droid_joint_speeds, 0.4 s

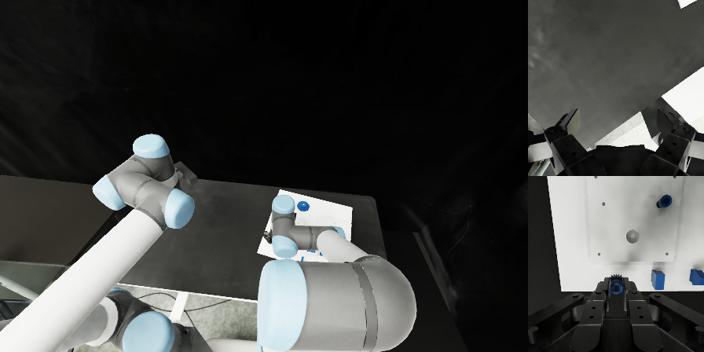R joints -179 -91 137 -136 -90 17, 357 -109 58, -1 0 -100, -27 -96 0, 13. L joints -204 -117 115 -90 -89 18, 336 247 307, 3 0 -100, -68 -74 -2, 85. Camera -127 -43 964, 70 1 -71, 3 -100 3

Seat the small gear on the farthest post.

[0.00, -0.06, -0.03, 0.08, 0.00, 0.00, 1.00, 0.00, 0.00, 0.00, 0.00, 0.00, 0.00, 0.00]
